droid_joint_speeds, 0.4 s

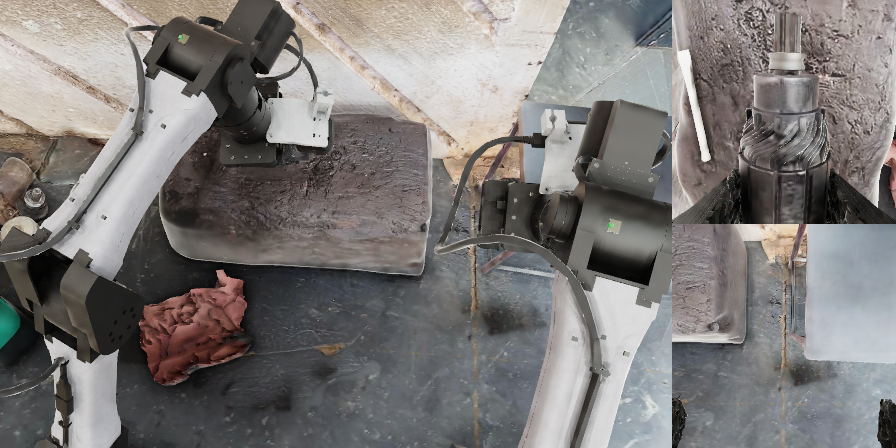R joints -13 76 98 -84 -7 -11, 271 -270 318, 48 2 -88, -1 -100 -2, 94. L joints -25 117 128 -85 3 62, 390 38 229, 21 -15 -97, -98 -5 -20, 40. Camera -55 -81 963, 42 3 -91, 7 -100 0

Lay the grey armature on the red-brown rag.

[0.00, 0.00, 0.00, 0.00, 0.00, 0.00, 0.00, 0.00, -0.01, -0.01, 0.00, 0.00, 0.00, 1.00]
